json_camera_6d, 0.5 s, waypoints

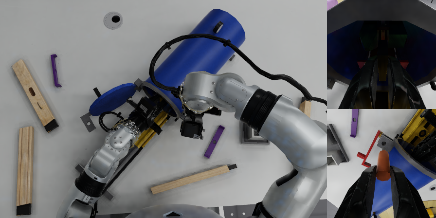R 65 -2 670, 0 17 99, -98 -18 3, 17. L -3 -28 768, 61 -63 49, 76 63 -15, 10. Camera 839, 0 -23 -97
{"right": {"position": [0.065, -0.002, 0.670], "rotation": [-0.184, 0.968, -0.168, -0.983, -0.181, 0.035], "gripper": 0.017}, "left": {"position": [-0.003, -0.028, 0.768], "rotation": [0.209, -0.465, -0.860, 0.764, 0.627, -0.153], "gripper": 0.010}}

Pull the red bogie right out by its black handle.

{"right": {"position": [0.065, -0.002, 0.670], "rotation": [-0.191, 0.966, -0.175, -0.982, -0.188, 0.035], "gripper": 0.010}, "left": {"position": [-0.023, -0.009, 0.759], "rotation": [0.217, -0.462, -0.860, 0.759, 0.634, -0.149], "gripper": 0.004}}
